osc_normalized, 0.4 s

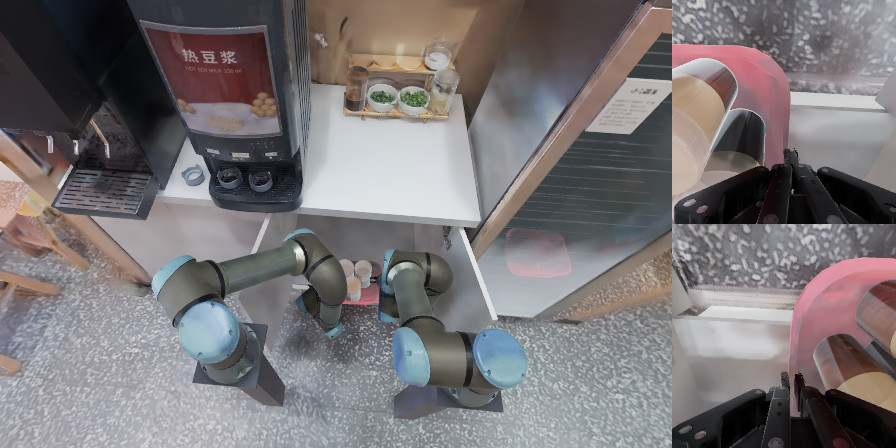R 537 -160 115, 45 2 -89, -5 100 0, 9. L 517 95 128, 46 3 -89, -5 100 0, 1. Camera -191 33 1799, 52 3 -85, 8 -100 2

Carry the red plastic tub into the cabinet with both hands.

[0.018, -0.007, -0.009, 0.000, 0.000, 0.000, 1.00, 0.000, 0.000, 0.000, 0.000, 0.000, 0.000, 1.00]
